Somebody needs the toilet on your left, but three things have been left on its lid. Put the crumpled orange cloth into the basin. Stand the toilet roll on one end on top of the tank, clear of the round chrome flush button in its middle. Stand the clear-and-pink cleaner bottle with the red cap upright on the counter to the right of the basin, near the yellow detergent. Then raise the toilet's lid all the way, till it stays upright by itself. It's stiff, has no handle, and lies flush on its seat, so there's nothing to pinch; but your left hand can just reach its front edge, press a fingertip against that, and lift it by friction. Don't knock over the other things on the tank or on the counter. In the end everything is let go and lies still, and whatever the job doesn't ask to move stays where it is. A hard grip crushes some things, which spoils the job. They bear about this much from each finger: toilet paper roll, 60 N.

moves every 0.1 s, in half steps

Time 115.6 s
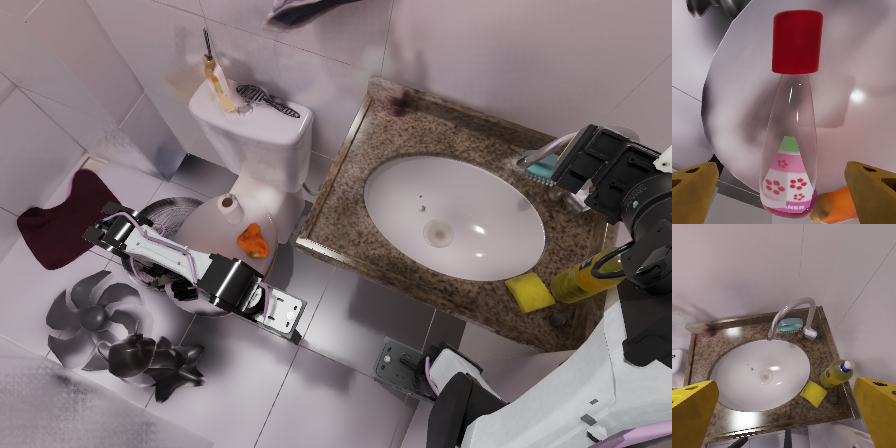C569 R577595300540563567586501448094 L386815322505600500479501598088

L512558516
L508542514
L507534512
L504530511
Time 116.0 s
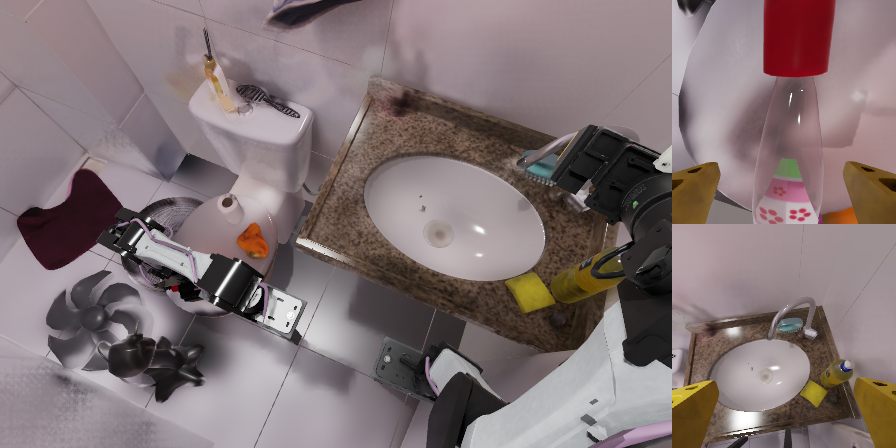C569 R577595300540563567586501448094 L387823323504600501479500598085

L504528511
L508526509
L510522506
L510520506501502497494
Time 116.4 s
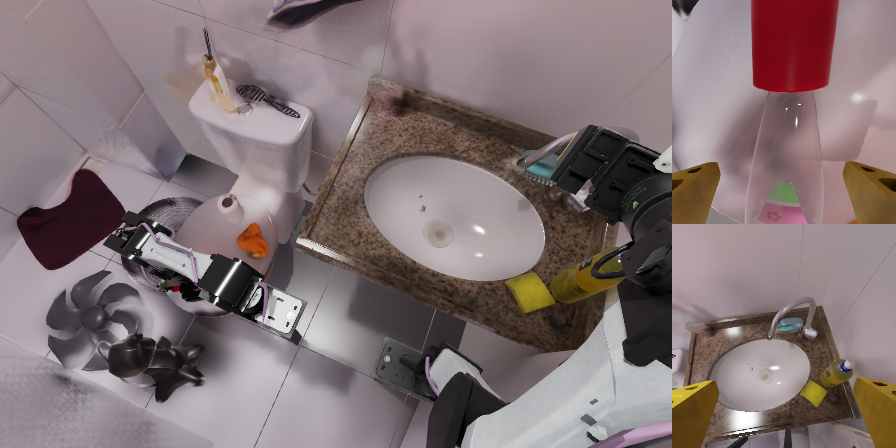C569 R577595300540563567586501448094 L386827324503600501479500598084

L510518506501502497494
L510520506
L510516506
L510512506501502497460
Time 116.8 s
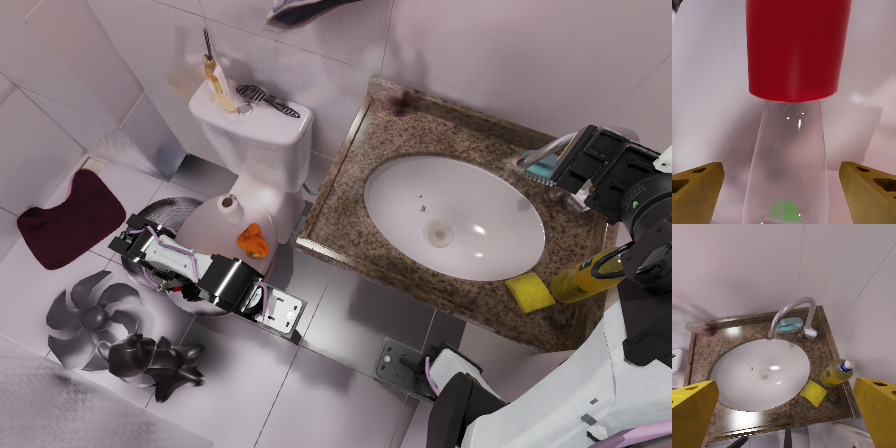C569 R577595300540563567586501448094 L387830324503600501479500598070

L510506506501500497460
L507502508501502497460
L507502505499500498460
L507502505499502498460
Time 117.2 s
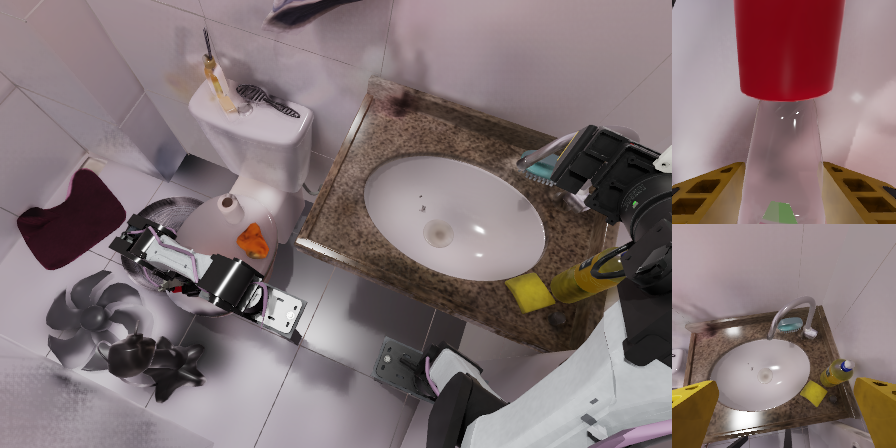C569 R577595300540563567586501448094 L387830324504600501479500598049

L507502505502502499460
L506502503
L505502501
L505502501
L505502501
L504502500
L504502500
L504502500
L504502500
L504482500
L504462500
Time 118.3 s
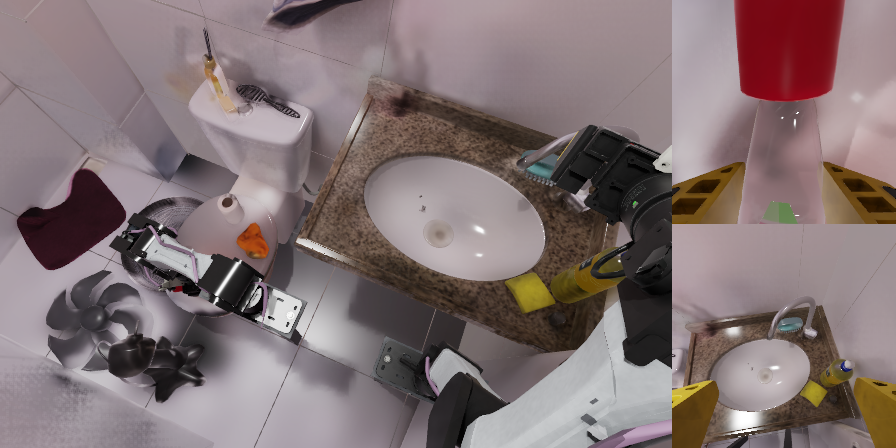C569 R577595300540563567586501448094 L389830324504600501480500598049

L497420502
L475380512
L435362531505500513490
L403394549510500522490
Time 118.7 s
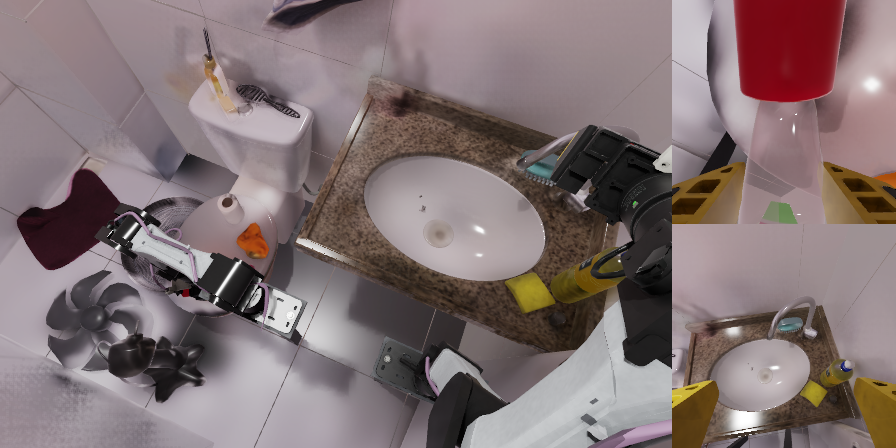C569 R577595300540563567586501448094 L397817320512599497480506598049

L405406548510500522490
L438432529506500515490
L469442511501498506490
L477462509
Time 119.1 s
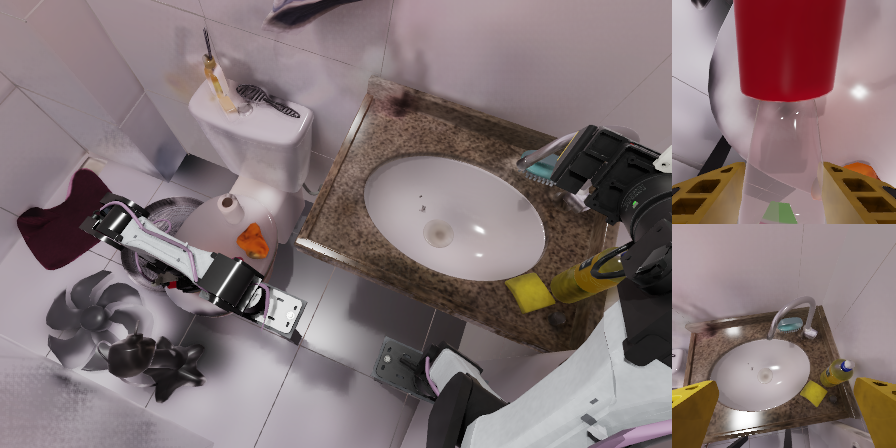C569 R577595300540563567586501448094 L392809323507600500480502598049

L469470514503498505490
L460472519504498507490
L457472518504498507490
L457472518502498508490
L457472518502498508490
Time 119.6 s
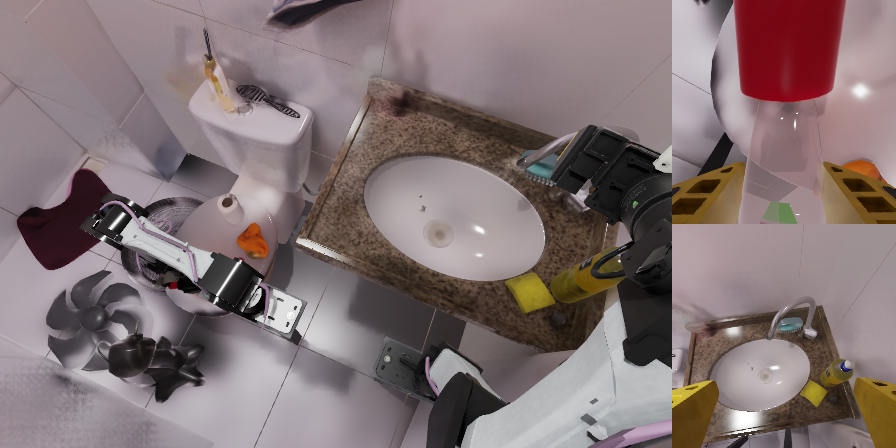C569 R577595300540563567586501448094 L392808323507600499480502598049

L461474516502498508490
L470480513503498505490
L488492503
L502502496
